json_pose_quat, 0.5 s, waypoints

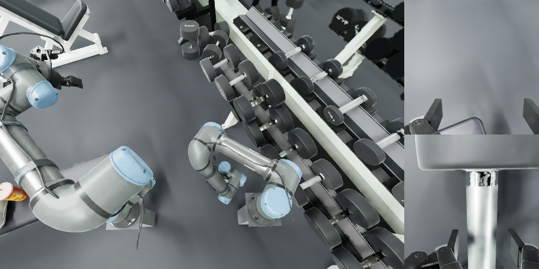R 272 -192 67, 0 0 -100, 95 -32 0, 56. L 469 518 920, 46 -1 -89, 3 -100 2, 87. Camera -123 -35 1574, 47 -1 -88, -2 -100 0
{"right": {"position": [0.272, -0.192, 0.067], "rotation": [0.003, -0.812, -0.584, 0.000], "gripper": 0.056}, "left": {"position": [0.469, 0.518, 0.920], "rotation": [0.007, 0.972, 0.018, 0.234], "gripper": 0.087}}

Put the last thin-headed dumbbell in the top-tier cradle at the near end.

{"right": {"position": [0.271, -0.192, 0.044], "gripper": 0.039}, "left": {"gripper": 0.088}}
